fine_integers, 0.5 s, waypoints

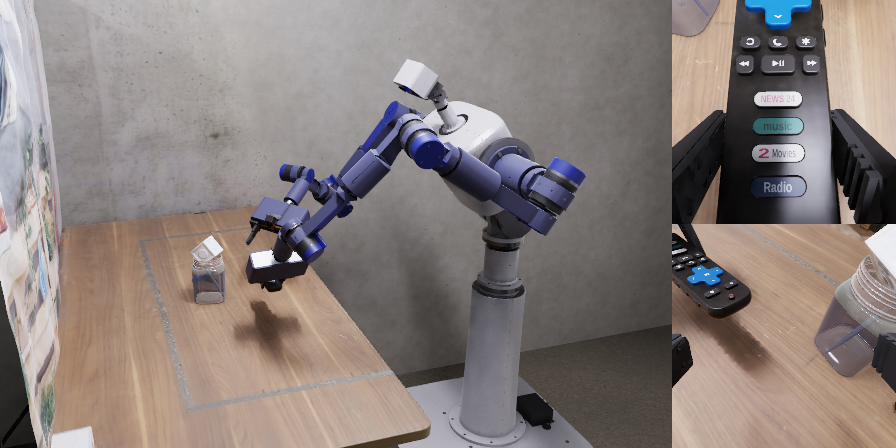R 681 -95 143, 64 59 -49, 72 -68 13, 82. L 697 80 105, 4 -64 -76, -100 -7 1, 41. Base. Head 0 55. Camera 1044 1703 871, -29 -89 -34, -95 31 0
68056,-9508,14271,-22406,-10672,-13881,8188,69660,8021,10480,18854,-17526,6789,4084,0,0,0,3,9580

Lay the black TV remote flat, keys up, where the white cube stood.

72511,-14154,12756,-20567,-5354,-18609,8200,79859,9656,7460,24142,-11916,8776,0,-5,0,-15,7,9591
